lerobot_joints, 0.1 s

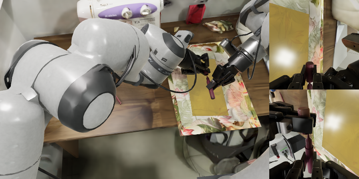R joints 2 27 -25 -122 40 94 -58, 397 -316 110, -37 72 -59, -2 -64 -77, 16. L joints -35 44 -12 -94 -72 148 20, 473 -314 108, -10 -76 -65, -1 -65 76, 16. Camera 2 5 873, 48 -2 -88, -9 -99 -3
{"right_j1.pos": 2.4, "right_j2.pos": 27.1, "right_j3.pos": -25.2, "right_j4.pos": -121.6, "right_j5.pos": 40.3, "right_j6.pos": 93.6, "right_j7.pos": -57.9, "right_grip.pos": 18, "left_j1.pos": -35.3, "left_j2.pos": 43.6, "left_j3.pos": -12.4, "left_j4.pos": -94.2, "left_j5.pos": -71.8, "left_j6.pos": 147.8, "left_j7.pos": 19.9, "left_grip.pos": 19}

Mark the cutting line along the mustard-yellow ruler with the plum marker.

{"right_j1.pos": 2.4, "right_j2.pos": 27.1, "right_j3.pos": -25.2, "right_j4.pos": -121.5, "right_j5.pos": 40.3, "right_j6.pos": 93.6, "right_j7.pos": -57.9, "right_grip.pos": 0, "left_j1.pos": -35.4, "left_j2.pos": 43.7, "left_j3.pos": -12.6, "left_j4.pos": -94.4, "left_j5.pos": -72.1, "left_j6.pos": 148.2, "left_j7.pos": 20.3, "left_grip.pos": 0}
